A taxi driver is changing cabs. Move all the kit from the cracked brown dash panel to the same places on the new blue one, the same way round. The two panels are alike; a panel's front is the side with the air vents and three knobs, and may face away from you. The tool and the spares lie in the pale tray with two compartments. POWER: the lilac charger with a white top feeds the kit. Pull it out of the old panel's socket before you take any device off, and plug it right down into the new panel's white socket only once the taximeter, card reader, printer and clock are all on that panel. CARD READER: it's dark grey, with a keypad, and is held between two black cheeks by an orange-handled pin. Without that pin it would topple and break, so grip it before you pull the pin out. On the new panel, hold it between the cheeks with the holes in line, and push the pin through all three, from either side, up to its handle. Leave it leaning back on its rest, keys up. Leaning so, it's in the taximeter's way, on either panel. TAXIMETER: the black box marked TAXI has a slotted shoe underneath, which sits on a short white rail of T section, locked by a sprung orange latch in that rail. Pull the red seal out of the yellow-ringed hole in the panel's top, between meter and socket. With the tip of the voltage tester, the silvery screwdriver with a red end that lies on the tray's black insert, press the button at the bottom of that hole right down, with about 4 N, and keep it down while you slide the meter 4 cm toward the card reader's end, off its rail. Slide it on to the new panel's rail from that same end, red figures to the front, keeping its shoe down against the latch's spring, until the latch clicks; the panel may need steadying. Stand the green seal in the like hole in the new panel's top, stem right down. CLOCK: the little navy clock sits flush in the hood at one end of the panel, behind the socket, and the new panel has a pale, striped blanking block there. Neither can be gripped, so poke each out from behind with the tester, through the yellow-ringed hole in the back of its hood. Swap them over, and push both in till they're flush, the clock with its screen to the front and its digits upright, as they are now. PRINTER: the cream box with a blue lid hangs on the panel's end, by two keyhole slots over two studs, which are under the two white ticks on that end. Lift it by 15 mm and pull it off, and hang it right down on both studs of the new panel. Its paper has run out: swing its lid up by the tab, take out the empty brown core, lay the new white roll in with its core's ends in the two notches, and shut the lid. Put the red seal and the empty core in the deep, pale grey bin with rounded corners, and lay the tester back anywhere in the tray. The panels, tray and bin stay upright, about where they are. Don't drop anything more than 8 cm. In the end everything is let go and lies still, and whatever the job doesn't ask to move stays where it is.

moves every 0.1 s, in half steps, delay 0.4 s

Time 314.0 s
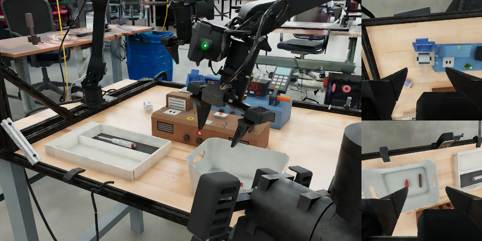C523 R517580413473596498425481563079 L505571546511599509583496444079

L536506572523498483500
L536506585529496480500
L520502548517498489500
L504500509
hold
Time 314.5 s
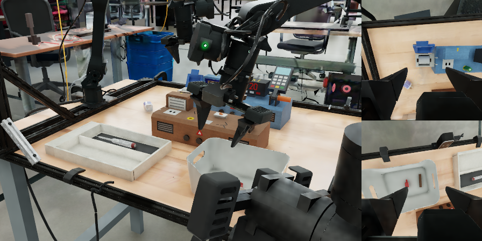C523 R517580413473596498425481563079 L507571549514598513583495445079

hold
hold
L504512505499502503495
L508522510497500503495
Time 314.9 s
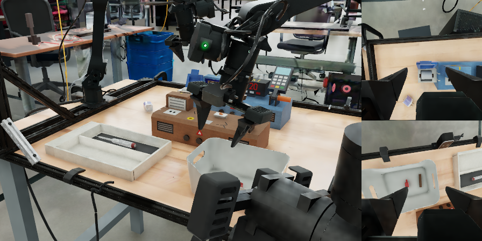C523 R517580413473596498425481563079 L510572558520595523583496445079

L511528511495500504495
L507520506495500504495
L506520504498502501495
L507526506500502500495
L506530504500500500495
